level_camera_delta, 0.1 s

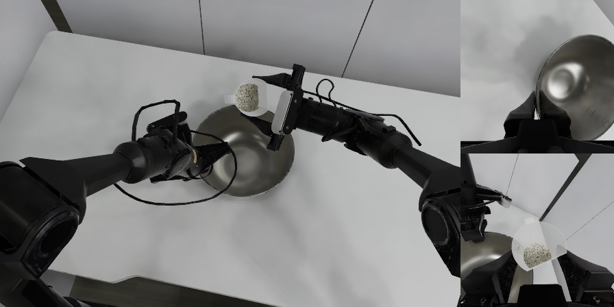R 43 660 433, -85 24 47, 30 -51 80, 67. L -67 773 338, 14 95 29, 93 -23 30, 5. Camera 853, 0 90 43, 100 0 0

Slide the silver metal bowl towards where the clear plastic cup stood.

R489501505503500500460 L496502500499498500495
